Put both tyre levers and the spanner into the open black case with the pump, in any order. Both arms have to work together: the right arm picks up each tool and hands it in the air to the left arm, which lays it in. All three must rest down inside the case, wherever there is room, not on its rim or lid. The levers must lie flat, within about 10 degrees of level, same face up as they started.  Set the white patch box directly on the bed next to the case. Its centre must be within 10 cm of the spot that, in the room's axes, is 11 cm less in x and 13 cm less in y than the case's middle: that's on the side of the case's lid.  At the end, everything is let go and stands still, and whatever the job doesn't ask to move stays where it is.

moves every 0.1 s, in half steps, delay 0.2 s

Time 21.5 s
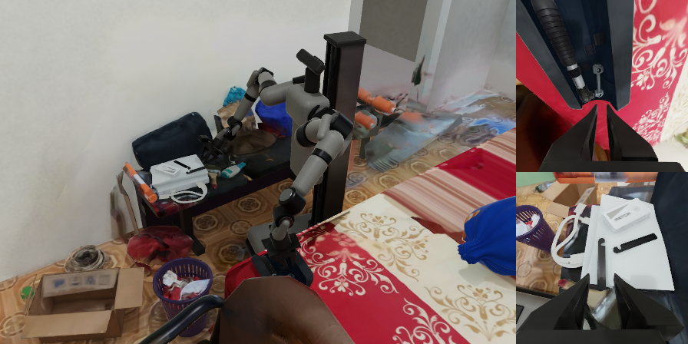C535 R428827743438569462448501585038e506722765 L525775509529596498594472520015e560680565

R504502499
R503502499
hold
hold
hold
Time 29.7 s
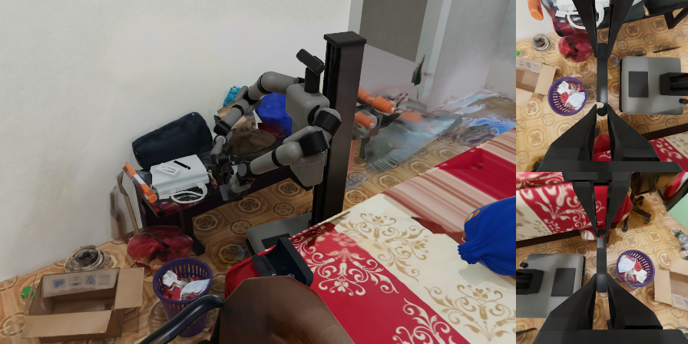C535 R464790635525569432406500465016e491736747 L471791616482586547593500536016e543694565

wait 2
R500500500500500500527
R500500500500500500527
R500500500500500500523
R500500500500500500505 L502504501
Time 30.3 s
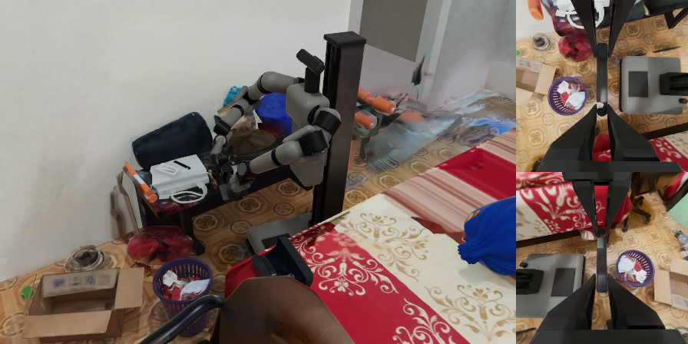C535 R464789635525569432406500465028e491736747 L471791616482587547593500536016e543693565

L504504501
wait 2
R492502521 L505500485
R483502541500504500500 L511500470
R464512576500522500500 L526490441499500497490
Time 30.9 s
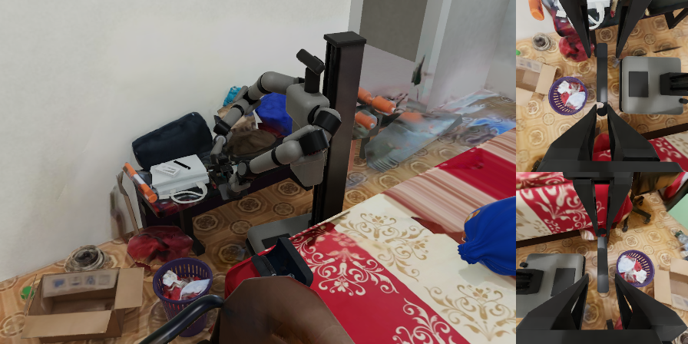C535 R464789635526569432407500464041e492736748 L471791616482587547593500536016e544693565

R452516597500538500500 L533478427499500497490
R450528603503550499500 L527462418497498497490
R454530596504554499500e522430540 L525450424493498495490
R458524587502554501500e515432529 L525444424491500495490
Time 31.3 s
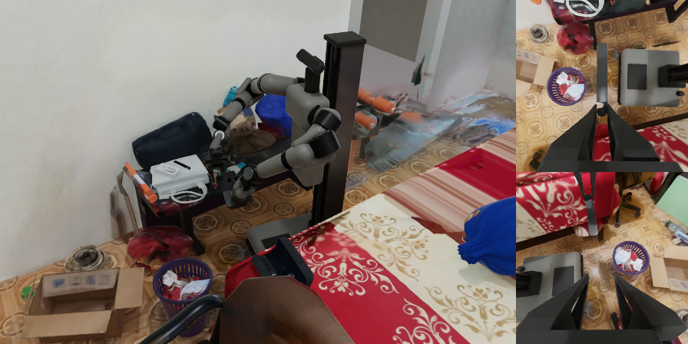C535 R457792650514568428402501482041e495728755 L477790603484588545593498537016e553692563

R451522589501554503500 L524446422491498495490
R446522591503556503500 L524446423491498495490
R450530597504558499500 L522442423491500497490
R448526596504556501500 L522444416489500496490
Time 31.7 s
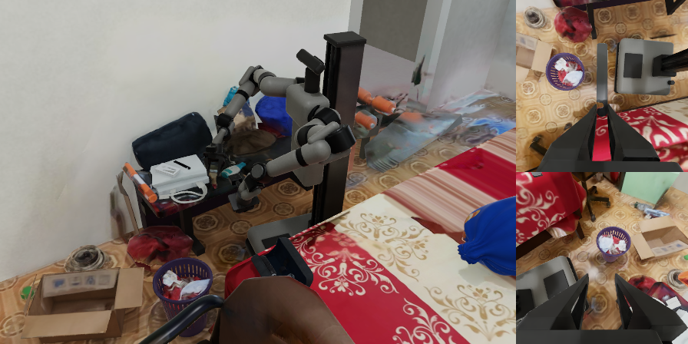C535 R448796666487568428402501519041e499717761 L484782587489591540592494539016e563686563

R453528596502556501500 L526448411488498493490
R453528594502558501500 L531454414490498492490
R453528594503558499500 L535458415490500492490
R453528594503556499500 L538462414490500492490
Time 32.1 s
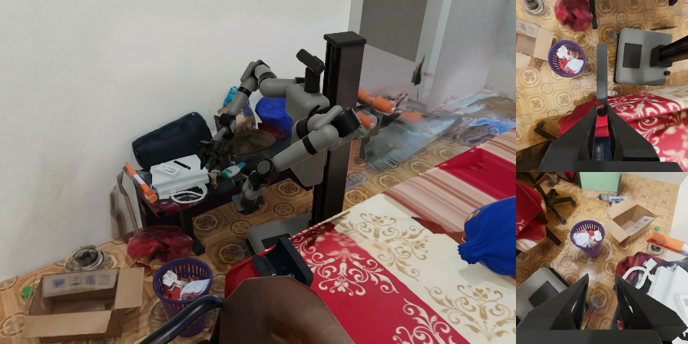C535 R438800684460568439417501555041e501712763 L489773572492593535591493541016e566674567

R453526594502556501500 L540464414491500490490
R455526594502556501500 L543472411491498490490
R456526592502556501500 L544476414492498493490
R453528594502558501500 L548484415494498494490
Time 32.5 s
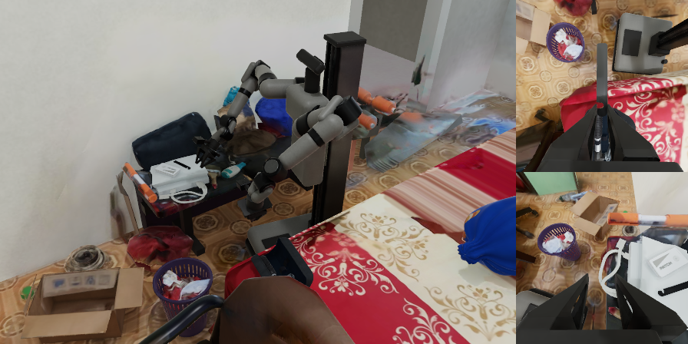C535 R428805702440569459444501583041e501713763 L496766555496596529590491542016e567668571

R453528594500558500500 L548488413496500494490
R434510593505558504500e420446405 L550498414496500494490
R398484595506562513500e417460402 L553506417498500493490
R375484616511562517500e429490415 L556526429500500494490
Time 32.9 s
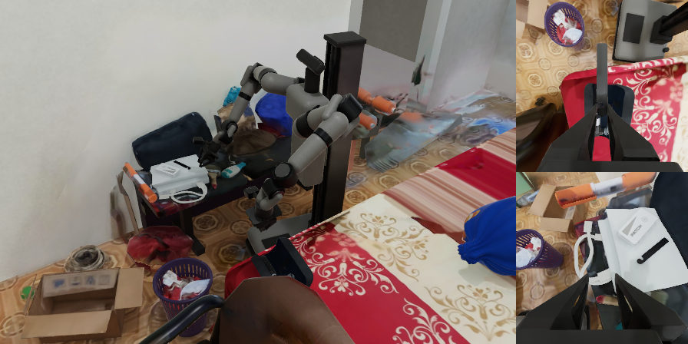C535 R427817721436575482478505597041e498714759 L504762537498597524589491544016e567668571

R378494624511556517500e450522437 L552536434
R423522572503542510500 L538550459
R478562526500530500500 L526556480
R506568502499518496500 L513546498
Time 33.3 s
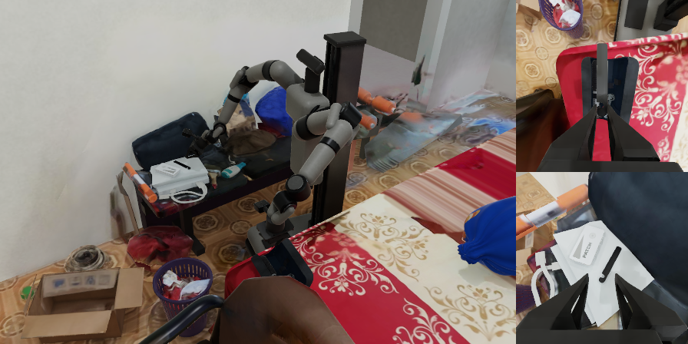C535 R407817744429569513517499598041e487714746 L513765521500598521589490545016e567673568

R506544502501512498500 L506530500
R497518508502508501500 L501516498
R492506510501506503500 L500514500
R498502506 L503512499
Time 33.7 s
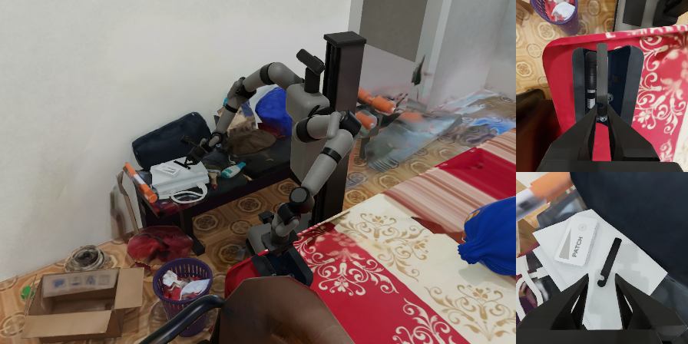C535 R407828744432571519527500596041e484723740 L516772520502597523589488545016e567678566

R501504503 L503508499
L501504498
hold
R499498504 L503504499
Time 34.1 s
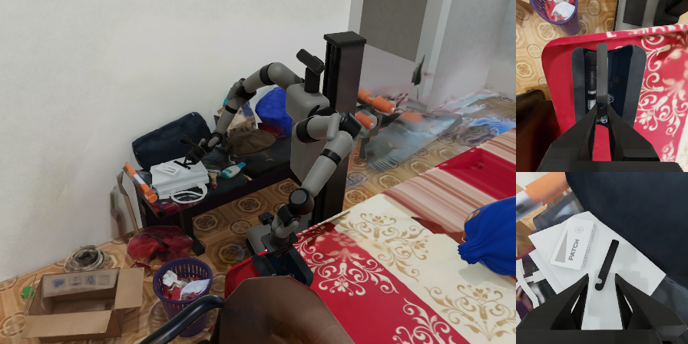C535 R406829745432570520528500596041e484724739 L516774520501597523589488544016e566679565

R499496504 L502504501
R499498504
hold
hold
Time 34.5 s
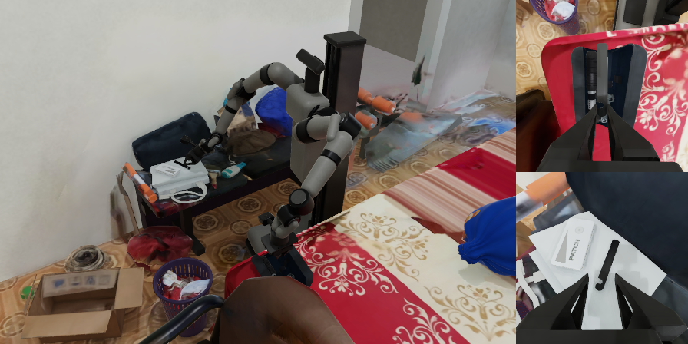C535 R406829745432570520529500596041e484725739 L516774520502597523589488544016e566680565

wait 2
R496514505 L506516500499500497490
R491528507500504500500 L510532502
R496538501 L516560504
R502542488 L517578506
R503534486 L515568505
R502522490 L512546502
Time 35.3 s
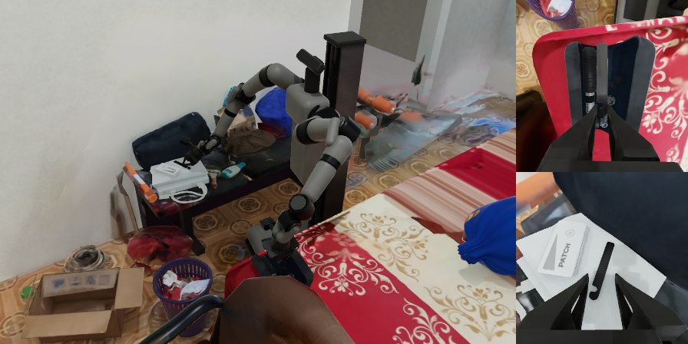C535 R404833748432569524533500594041e484729736 L517781520502597522589488543016e566683564

R499512491 L501522496
R499510491e495504483 L498512495
R501508492499496497460e495500485 L501508496498496499514
R502504490499496497460 L503506497499496497507
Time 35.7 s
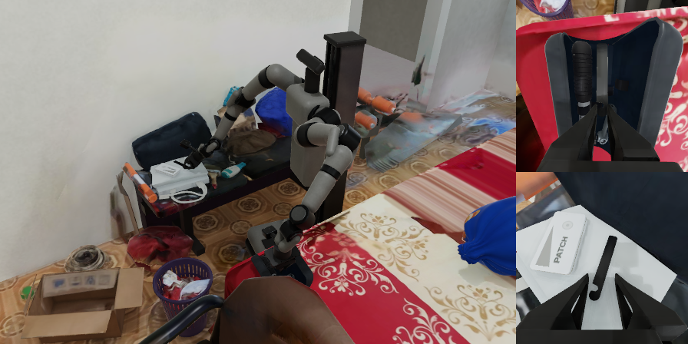C535 R405836747432569524533500594041e483732733 L519790521502597523589487543016e566688562

R503504491498496499473 L503502499501498498506
R505506493499496497484
R502504494499498497484
R502504494500498500484
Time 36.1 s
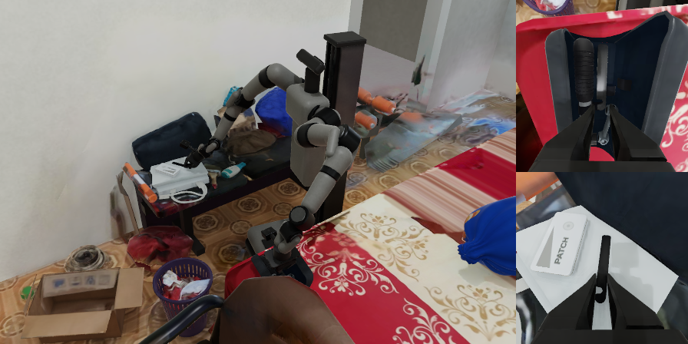C535 R404836747432569524533500595017e483732732 L519791521502597522589488544024e566689562

R502490494 L502484501
R502478494 L502468501
R499456497 L496430499
R494438504 L489396496
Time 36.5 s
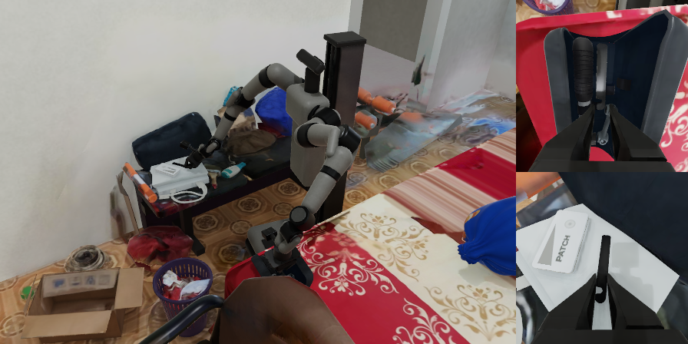C535 R405836746432570522531500595017e483731733 L519790521503597523588487545024e566688562

R487440512 L485396495
R488454515 L487412495
R497478508 L497456503
R499490502 L502486505
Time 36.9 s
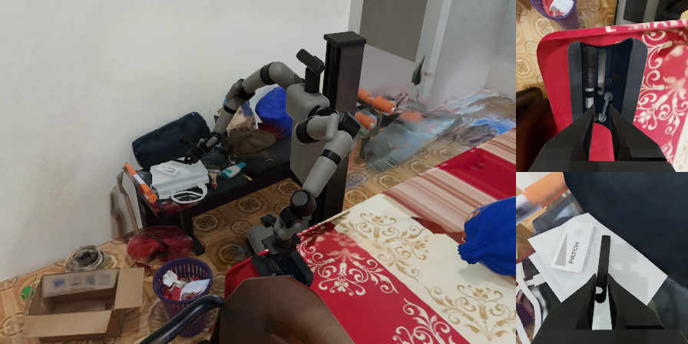C535 R405828745432570521530501595017e483724737 L518773519502598522588488545024e566679566

R499494504 L502498507
R498494506 L502500507
R496494505 L500498506
R497494503 L501498504
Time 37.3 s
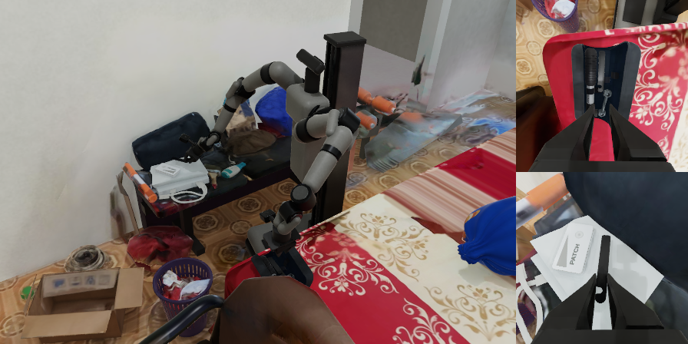C535 R405827745432570521530501595017e483723738 L518770519502598522588488545024e566676567

R497494501 L501498504
R497496501
hold
hold
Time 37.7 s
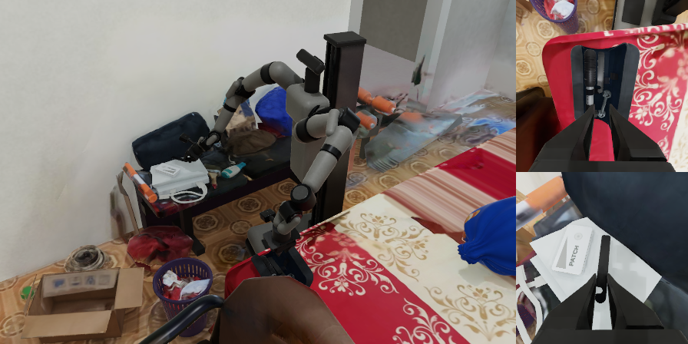C535 R405826746432570522531500595017e483722738 L518770520503597523588487545024e566676567

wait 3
R509488482500490500490 L491496512
R517476464500482500490 L483492524
R532452431500462500490 L464490547
R540432408499450502490 L455490560499500504500
R543428399499444504490 L448494573502502507500
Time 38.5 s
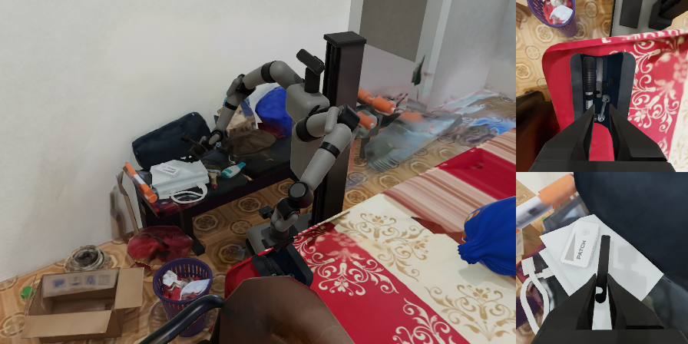C535 R408824740431571515522500598017e484718740 L516769524504597524589486544024e565674568

R539432399499442504490 L449498569502500507500
R542442396497440503490 L453506570502500507500
R546448396497440501490e508444496 L456512574504500508500
R551458395500440500490e505452493 L458516574504502508505
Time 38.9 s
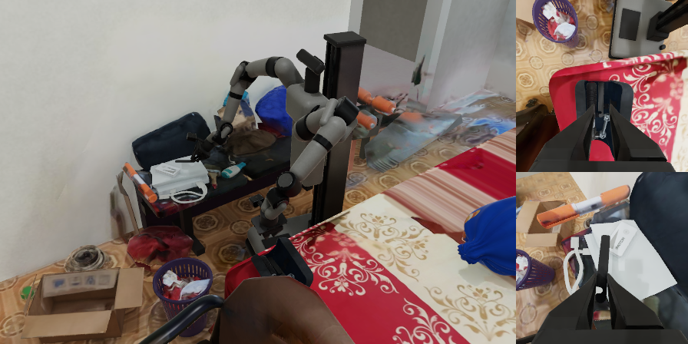C535 R418811721429570489484500599017e487705745 L507769540501596527589487543024e564669571

R546460391499440502490 L456516574504502508505
R547464383496438501490 L458520574505500508505
R553472394498438499490 L462524576505500508500
R558480400501440498490 L463526578506500506500
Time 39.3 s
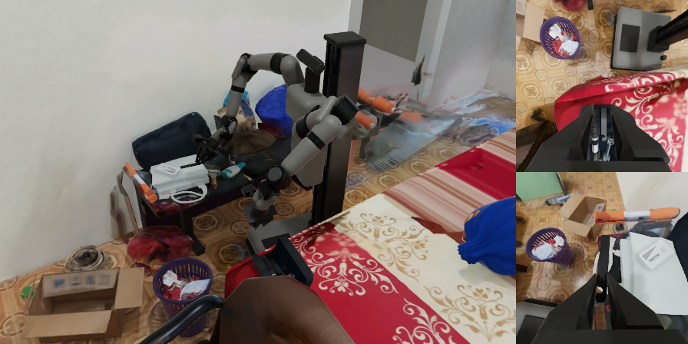C535 R428803701439569461447500585017e489696744 L499771555497595531591490541028e564668571

R555480395500440500490e498492495 L461524579508502507500e501534479
R556480393498438499490e496498494 L461526579507502509505e503540475
R556484397499440497490 L462528580507500509505
R558488404501440498490 L462526582508500507505
